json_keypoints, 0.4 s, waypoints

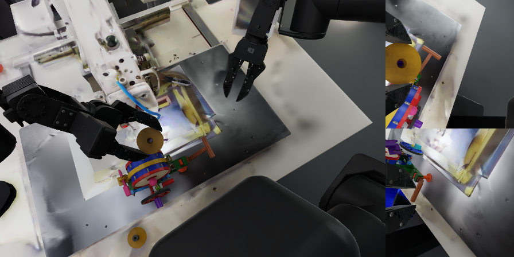R 369 -252 232, -30 42 -85, -80 -60 -1, 27. L 331 20 291, -28 -53 -80, -49 79 -36, 63. Camera 137 14 757, 35 -19 -92, -47 -88 0
{"right": {"points": [404.7, -302.3, 334.5, 387.6, -237.4, 232.3, 349.8, -265.6, 231.6]}, "left": {"points": [364.3, 84.1, 386.6, 310.1, 53.2, 276.0, 351.2, -12.9, 305.6]}}

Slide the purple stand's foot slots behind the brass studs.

{"right": {"points": [406.3, -307.9, 334.4, 389.9, -242.6, 232.3, 351.3, -271.1, 231.5]}, "left": {"points": [399.2, 142.2, 378.9, 338.6, 86.1, 289.3, 372.6, 61.0, 292.1]}}
